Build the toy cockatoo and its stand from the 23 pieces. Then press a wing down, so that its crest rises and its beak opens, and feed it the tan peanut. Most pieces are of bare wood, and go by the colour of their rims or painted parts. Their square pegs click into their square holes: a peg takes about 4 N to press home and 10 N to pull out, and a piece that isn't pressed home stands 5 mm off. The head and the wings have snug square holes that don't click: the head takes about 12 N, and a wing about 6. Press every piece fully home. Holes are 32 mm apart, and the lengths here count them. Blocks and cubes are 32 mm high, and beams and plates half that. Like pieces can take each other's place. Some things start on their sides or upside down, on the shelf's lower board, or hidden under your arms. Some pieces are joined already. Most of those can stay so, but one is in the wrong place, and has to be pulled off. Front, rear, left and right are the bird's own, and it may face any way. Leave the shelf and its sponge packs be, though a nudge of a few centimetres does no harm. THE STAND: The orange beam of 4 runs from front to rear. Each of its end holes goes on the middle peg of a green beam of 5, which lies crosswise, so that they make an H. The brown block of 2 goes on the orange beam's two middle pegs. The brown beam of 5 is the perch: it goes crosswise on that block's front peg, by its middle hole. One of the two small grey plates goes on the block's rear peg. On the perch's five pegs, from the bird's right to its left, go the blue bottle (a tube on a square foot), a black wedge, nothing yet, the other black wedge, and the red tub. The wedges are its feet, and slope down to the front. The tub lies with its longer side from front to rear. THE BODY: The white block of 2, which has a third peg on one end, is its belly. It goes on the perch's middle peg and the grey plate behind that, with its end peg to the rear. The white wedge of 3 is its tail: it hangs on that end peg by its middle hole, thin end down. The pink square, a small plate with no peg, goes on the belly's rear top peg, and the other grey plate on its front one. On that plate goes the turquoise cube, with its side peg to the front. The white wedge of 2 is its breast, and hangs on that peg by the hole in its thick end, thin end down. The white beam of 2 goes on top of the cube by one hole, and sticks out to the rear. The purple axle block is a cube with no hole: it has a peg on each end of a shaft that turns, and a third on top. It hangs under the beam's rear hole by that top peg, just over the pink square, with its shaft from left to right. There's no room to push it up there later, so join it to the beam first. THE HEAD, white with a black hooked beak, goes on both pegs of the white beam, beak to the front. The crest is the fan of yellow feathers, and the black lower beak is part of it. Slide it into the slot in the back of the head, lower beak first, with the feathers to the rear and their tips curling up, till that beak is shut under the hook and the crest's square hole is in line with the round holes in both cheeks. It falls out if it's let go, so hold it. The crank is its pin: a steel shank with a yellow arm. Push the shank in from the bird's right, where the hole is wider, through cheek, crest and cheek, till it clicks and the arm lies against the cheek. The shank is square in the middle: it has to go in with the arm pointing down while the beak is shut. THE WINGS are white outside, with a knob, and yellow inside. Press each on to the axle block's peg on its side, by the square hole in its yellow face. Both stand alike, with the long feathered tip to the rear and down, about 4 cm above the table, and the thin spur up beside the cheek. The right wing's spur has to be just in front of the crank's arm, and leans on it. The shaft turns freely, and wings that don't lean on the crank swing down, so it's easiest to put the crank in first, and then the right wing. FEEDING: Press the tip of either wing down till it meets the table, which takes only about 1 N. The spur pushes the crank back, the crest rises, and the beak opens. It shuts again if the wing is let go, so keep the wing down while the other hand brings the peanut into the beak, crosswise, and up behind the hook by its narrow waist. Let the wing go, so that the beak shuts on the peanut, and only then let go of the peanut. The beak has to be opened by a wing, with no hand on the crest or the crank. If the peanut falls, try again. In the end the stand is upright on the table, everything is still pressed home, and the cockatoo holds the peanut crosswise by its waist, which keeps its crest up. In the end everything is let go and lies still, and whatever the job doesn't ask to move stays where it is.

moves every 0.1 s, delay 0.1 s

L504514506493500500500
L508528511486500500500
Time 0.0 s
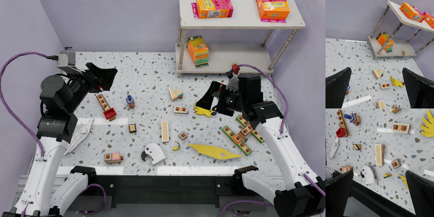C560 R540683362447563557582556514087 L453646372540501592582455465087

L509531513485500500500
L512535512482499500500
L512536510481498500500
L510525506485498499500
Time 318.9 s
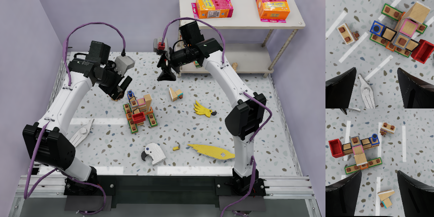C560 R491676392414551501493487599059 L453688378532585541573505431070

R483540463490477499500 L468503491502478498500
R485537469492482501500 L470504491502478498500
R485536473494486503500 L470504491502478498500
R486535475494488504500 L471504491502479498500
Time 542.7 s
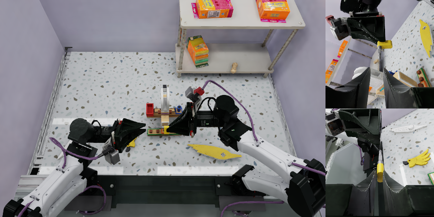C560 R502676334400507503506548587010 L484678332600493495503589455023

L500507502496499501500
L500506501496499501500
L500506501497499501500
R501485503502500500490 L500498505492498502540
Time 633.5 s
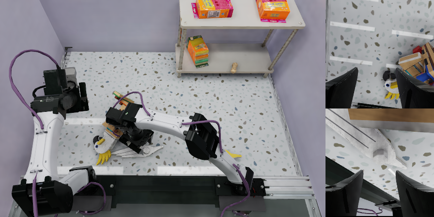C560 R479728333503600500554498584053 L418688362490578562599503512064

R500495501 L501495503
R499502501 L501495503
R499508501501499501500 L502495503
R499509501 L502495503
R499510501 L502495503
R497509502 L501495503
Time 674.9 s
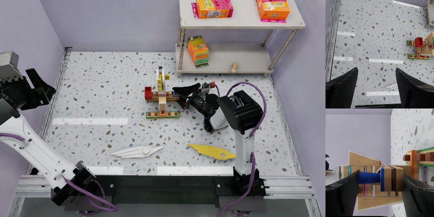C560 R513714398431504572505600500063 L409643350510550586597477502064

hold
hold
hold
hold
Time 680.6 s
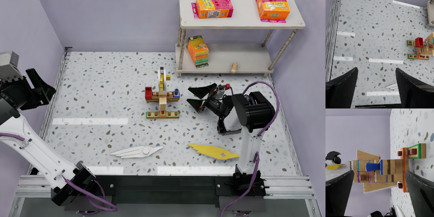C560 R530714396430504571504600498081 L409643350510550586597477502064

R534481520502511485477
R536486523501513480500
R527503519496511476500
R521514517492511473500
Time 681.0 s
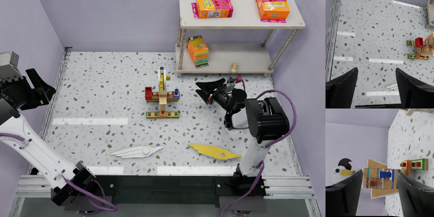C560 R540704401438506578516598505055 L409643350510550586597477502064

R515519510490508472500
R512522504489506471500
R509523496488503470500
R505524489487501470500
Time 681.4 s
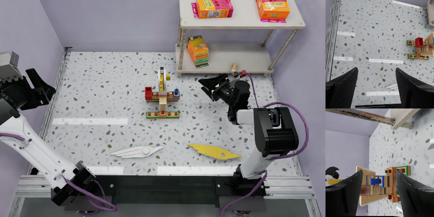C560 R544704403448522582540592500055 L409643350510550586597477502064

R500524481486498470500
R498524476486496470500
R498523471485493471500
R498523467485492471500
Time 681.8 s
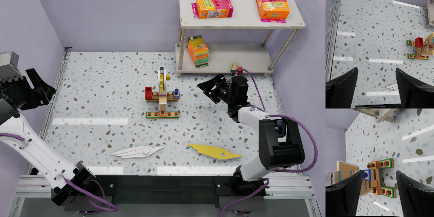C560 R544707398454542578562578495055 L409643350510550586597477502064

R499521463485490472500
R499519460486489472500
R501517457486487473500
R502515455487486473500
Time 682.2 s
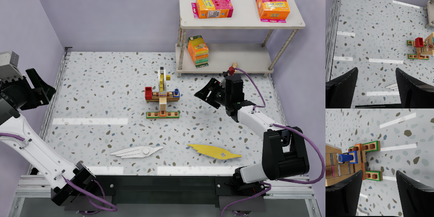C560 R542710389459559569580560496055 L409643350510550586597477502064

R504513454487485474500
R504512453487485474500
R505510452487484475500
R506509451487483476500
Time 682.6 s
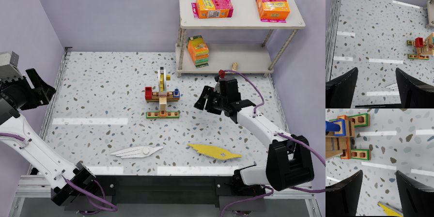C560 R541712376464573558591541505055 L409643350510550586597477502064

R508507450487482476500
R509506450488481477500
R509504451488480477500
R510503451488480478500
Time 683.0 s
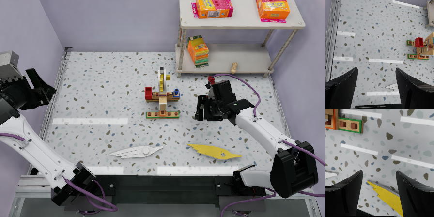C560 R540713363469584545595524520055 L409643350510550586597477502064

R510501452488479479500
R511501453489479479500
R510500454489478480500
R510499455489478480500
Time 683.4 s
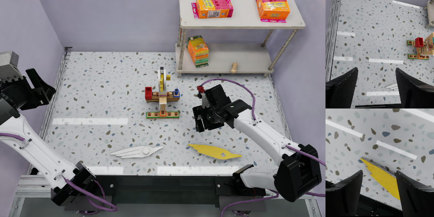C560 R540714351475591533591511539055 L409643350510550586597477502064

R508498458489478481500
R507498460489477481500
R505499461490477482500
R503500463489477482500
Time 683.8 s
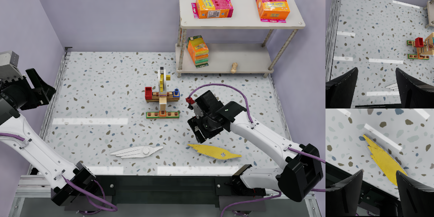C560 R539713340481596522580502560055 L409643350510550586597477502064

R499502464489476482500
R495503466489476482500
R488503468490476483500
R483503469491476484500
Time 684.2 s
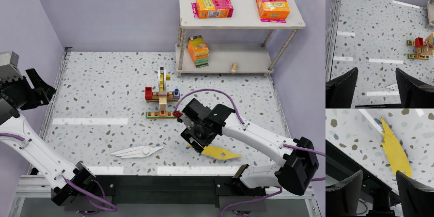C560 R535713330488599512562499578055 L409643350510550586597477502064

R476503473493478486500
R471503477494480487500
R473502481495484488500
R470502486497488490500
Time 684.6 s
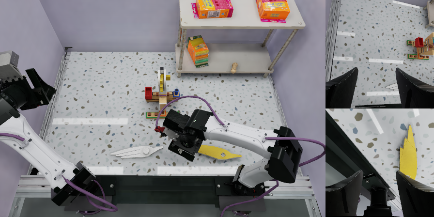C560 R524714322493600504541499591055 L409643350510550586597477502064

R469502489497490491500
R465502491498491492500
R477502493498495492500
R478503496498497491500
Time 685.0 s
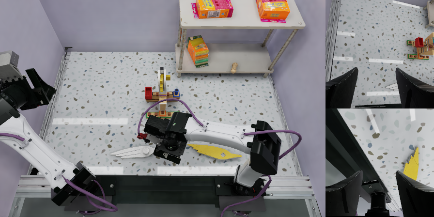C560 R511715320494600503530499595055 L409643350510550586597477502064

R477503499498500492500
R467502502498501492500
R477504499499501492500
R480505502498504491500
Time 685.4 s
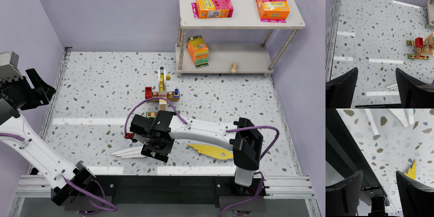C560 R499715322493600503528499596055 L409643350510550586597477502064

R481505505498508491500
R473504511498511491500
R482506508498510492500
R487510510497514491500
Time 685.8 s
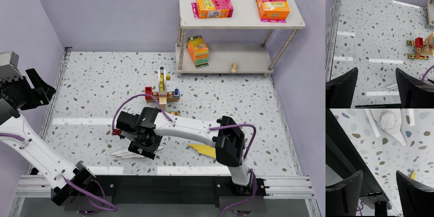C560 R487714325492600503531499595055 L409643350510550586597477502064

R492511511497516490500
R493510511497515490500
R495517511497515491500
R502520507497514490500
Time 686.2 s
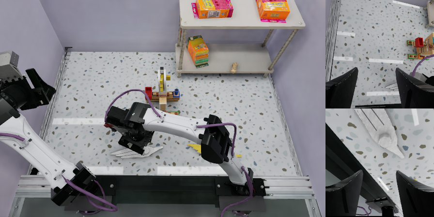C560 R479716329492600504540500591055 L409643350510550586597477502064

R503518505497512490500
R503519504497510491500
R505519502498508492500
R508519500498507492500
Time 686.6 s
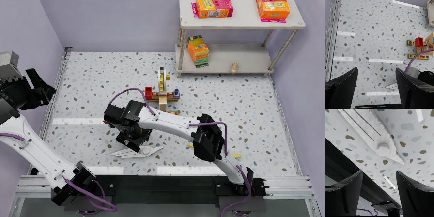C560 R477719332494600503548500588055 L409643350510550586597477502064

R509517499498506492500
R510520499498506492500
R510522499498505492500
R511523499498505491500
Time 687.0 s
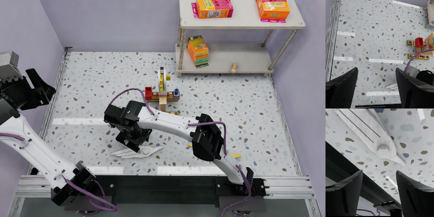C560 R476720332495600503550500587055 L409643350510550586597477502064

R511522499498504491500
R510521499498504492500
R511519499498504492500
R512518498498504491500
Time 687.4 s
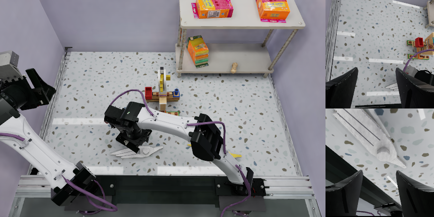C560 R476722332495600503550500586055 L409643350510550586597477502064

R512515498498504491500
R512515498498503492500
R512515498498503492500
R512515498498503492500
R512514498498503491500
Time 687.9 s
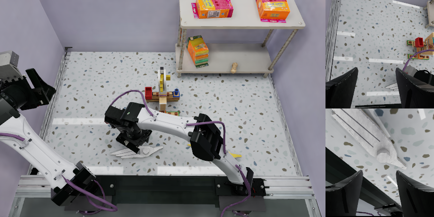C560 R476723332495600503551500586055 L409643350510550586597477502064

R512513498498503491500
R512512498498503492500
R511509499498503493500
R510506499499503494500
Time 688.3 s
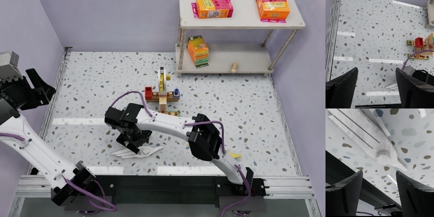C560 R476725332496600502551500586055 L409643350510550586597477502064

R510506499499503494500
R510506498499502494500
R511506498499502493500
R511506498499502493500
R511506498499502493500
R510506498499502494500
R510506498499502494500
R509506498499502494500
R509506498499502494500
R508506498499502495500
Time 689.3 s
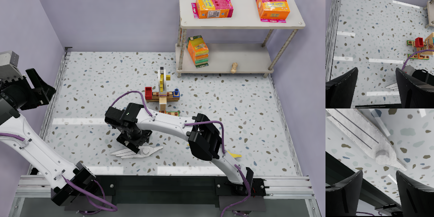C560 R476725332497600502552500585055 L409643350510550586597477502064

R508505498499501495500
R507505498499501495500
R508505498499501495500
R507505498499501495500
R507512499499501495500
R508517499499501495500
R507518499499501495500
R508520499499501495500
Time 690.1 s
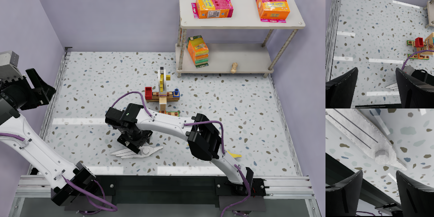C560 R478727332499600502552499585055 L409643350510550586597477502064

R504519500500501497500
R504518501
R503516501
R502514501
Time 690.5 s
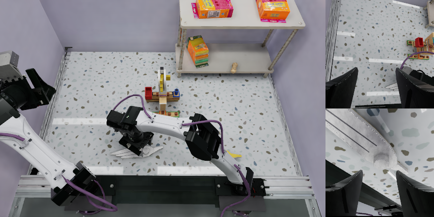C560 R478731332500600501552499585055 L409643350510550586597477502064

R502515501
R504517500499501497500
R505515500499501497500
R505512500499501497500
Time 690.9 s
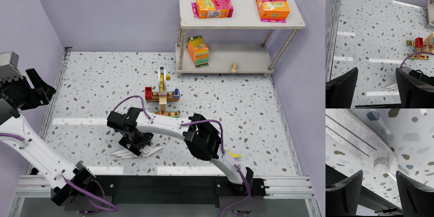C560 R478733332499600502552499585055 L409643350510550586597477502064

R504509500499501497500
R504507500499501497500
R504507499499501497500
R504507499499501497500
R504507499499501497500
R504507499499501497500
R504507500499501497500
R504506499500501497500
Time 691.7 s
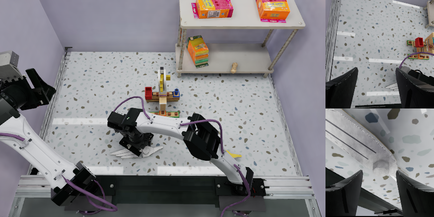C560 R478734332500600501552499585055 L409643350510550586597477502064

R503503500
R503500500
R502500500
R502500500
R502500500
R502500500
R502500500
R502500499
hold
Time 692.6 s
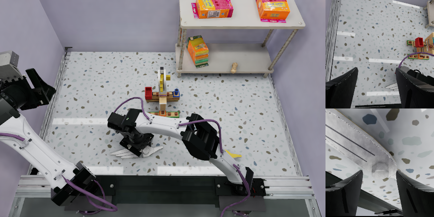C560 R479735332501600501553498585055 L409643350510550586597477502064

R501500499500500500460
R501500499499500500460
R501500499499500500460
R501500499499500499474
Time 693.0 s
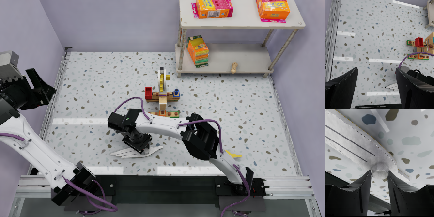C560 R479736332501600502553498585026 L409643350510550586597477502064

R501500499499500499474
R501500499500500500474
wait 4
R502500499
R502500499
R502500499
R502500499
R501492499500499500490 L500500500500500500521
R500483500501498501490 L500500500500500500521
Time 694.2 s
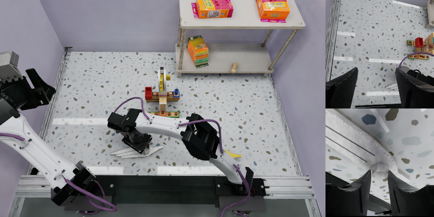C560 R479736332501600502553498585026 L409643350510550586597477502067

R501483500504494504490 L500500500500500500516
R502482500507489506490
R504481501510485508490
R501479503513482511490
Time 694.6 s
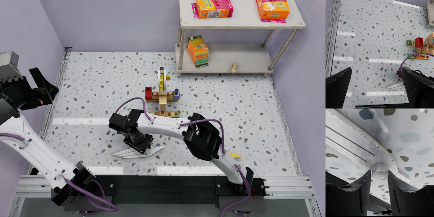C560 R482735332502600503551497586026 L409643350510550586597477502085

R496477503514480514490
R492475504515479516490
R493472506517478517490
R495471508518477518490
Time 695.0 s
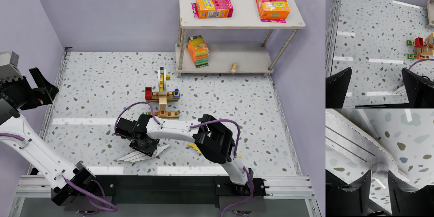C560 R487734330497599511538491592026 L409643350510550586597477502085

R498470510518478517490 L515504501496502500500
R497469511517479517490 L529507502492505500500
R495470512517481517490 L540510503488506500500
R499470512517482516490 L542511498488505501500
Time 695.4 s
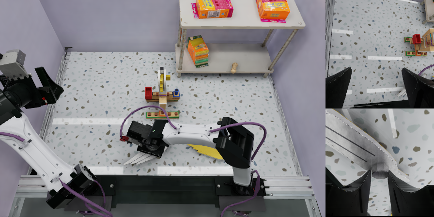C560 R493729331485597521522483596026 L415644351516553583597477496085

R503470513517483515490 L539510494488501502500
R504469514517483515490 L535509491489499504500
R507466517518484515490 L535509489490498505500
R511466520518485516490 L533509489492497506500
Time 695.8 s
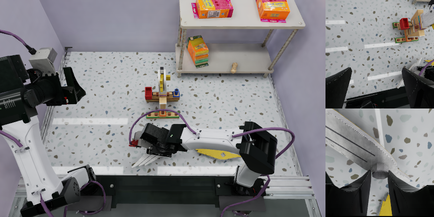C560 R500725331473592528510473596026 L431647350526562574596478485085

R514466522518486515490 L530508489493497507500
R517466527519487515490 L529507488496497507500
R518466528520487515490 L528506489498497508500
R518467528520487514490 L528506489499497508500
